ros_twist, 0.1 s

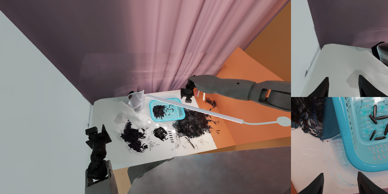R 460 -489 125, -7 2 -100, 53 85 -2, 44. L 421 192 331, 92 -8 -38, -8 -100 0, 39. Base. Head -26 58. Camera 179 27 915, 47 -22 -85, -42 -91 1

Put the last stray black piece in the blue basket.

right_twist: {linear: {x: 0.001, y: -0.004, z: -0.001}, angular: {x: 0.02, y: 0.00, z: 0.01}}
right_gripper: {position: 0.045}
left_twist: {linear: {x: 0.000, y: 0.000, z: 0.000}, angular: {x: 0.00, y: 0.00, z: 0.00}}
left_gripper: {position: 0.040}
cmd_vel: {linear: {x: 0.000, y: 0.000}, angular: {z: 0.00}}
head: {pan: 0.00, tilt: 0.00}
